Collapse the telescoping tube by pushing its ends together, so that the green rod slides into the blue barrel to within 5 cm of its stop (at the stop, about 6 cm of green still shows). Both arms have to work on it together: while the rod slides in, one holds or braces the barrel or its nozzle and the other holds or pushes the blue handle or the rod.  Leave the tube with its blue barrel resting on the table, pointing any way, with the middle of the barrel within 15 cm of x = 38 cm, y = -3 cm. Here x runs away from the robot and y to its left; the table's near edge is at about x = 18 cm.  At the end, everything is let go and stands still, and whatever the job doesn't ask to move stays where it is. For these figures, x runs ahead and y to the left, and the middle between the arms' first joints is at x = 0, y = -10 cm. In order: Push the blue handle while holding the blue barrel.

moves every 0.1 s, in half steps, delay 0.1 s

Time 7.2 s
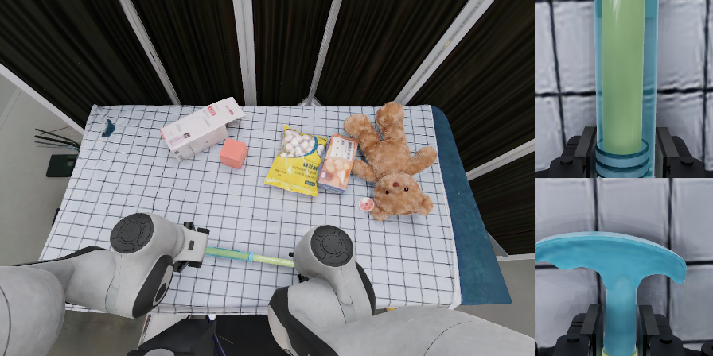C568 R523683255499600492486492401018e546524207 L443685267500600500484500401027e433525216

R475502505
R473502504
R467502506
R473500506
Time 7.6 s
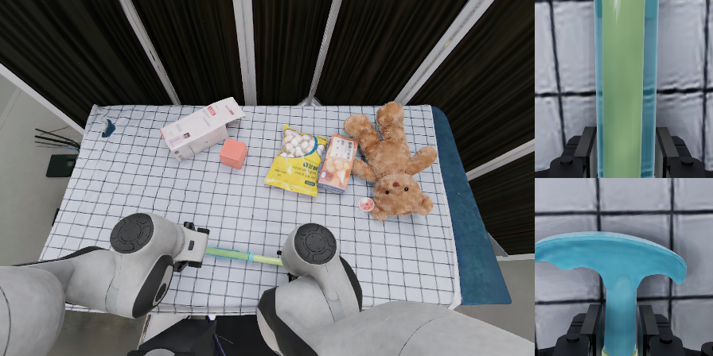C568 R517683256499600492486492401018e544525208 L443685267500600500484500401027e433525216

R482500505
R484500503
R482502503
R482502503
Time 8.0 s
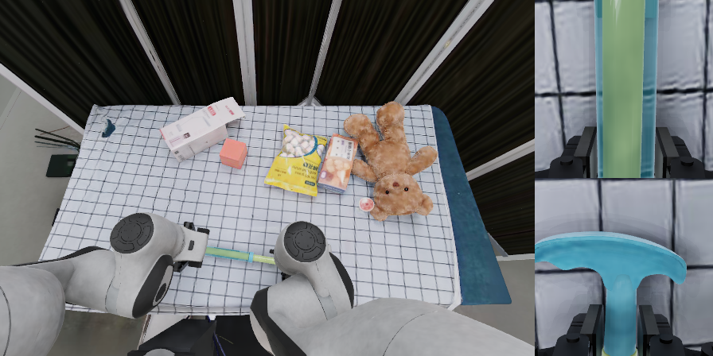C568 R513683256499600492486492401018e543525209 L443685267500600500485500401027e433525216

R482502503
R487502502
R493502502
hold
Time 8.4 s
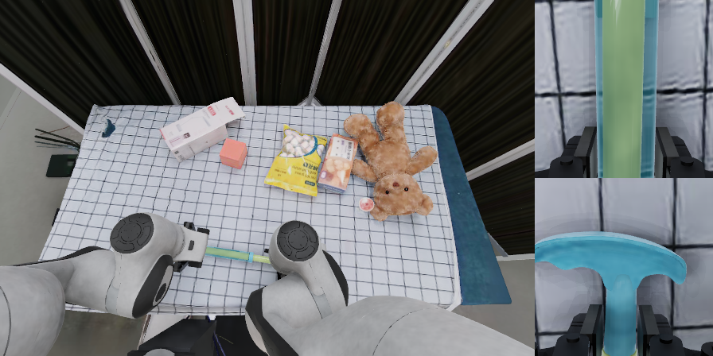C568 R511683257499600492486492401018e542526209 L443685267500600500485500401027e433525216

hold
hold
R499502502498502499515 L500500500500500500515
R500502500498502499515 L500500500500500500515
R500500500500502500515 L500500500500500500515
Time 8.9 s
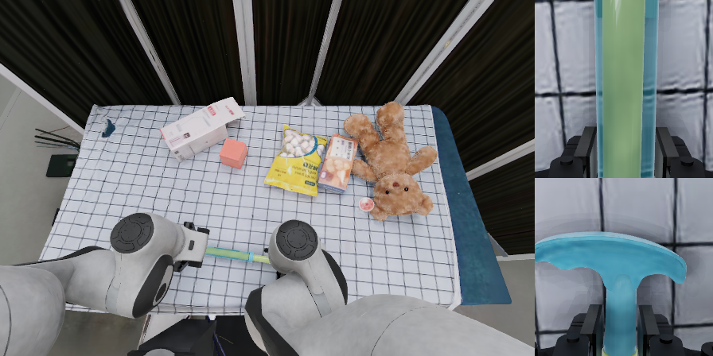C568 R511684257499600491485491401022e542526209 L443685267500600500485500401030e433525216

R499498504502502501508 L499500497498500499509
hold
hold
hold
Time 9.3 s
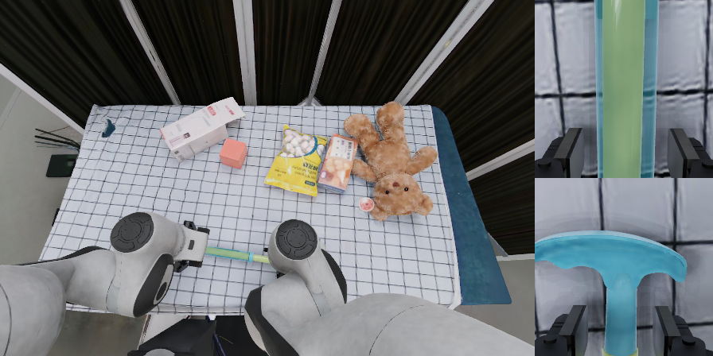C568 R511684257499600492485492402033e542526210 L443685267500600499485500401042e433525217

hold
hold
hold
hold
R501472503500500500525 L501472498500500500523
